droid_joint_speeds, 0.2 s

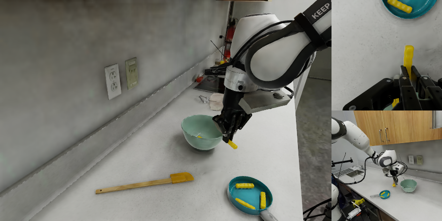R joints 25 14 -22 -131 11 145 21, 540 30 115, 3 1 -100, 43 90 3, 10. Camera 367 553 482, 55 -69 -47, -78 -63 1

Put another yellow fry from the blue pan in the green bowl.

[-0.26, 0.31, 0.11, 0.50, 0.06, -0.21, -0.61, 1.00]
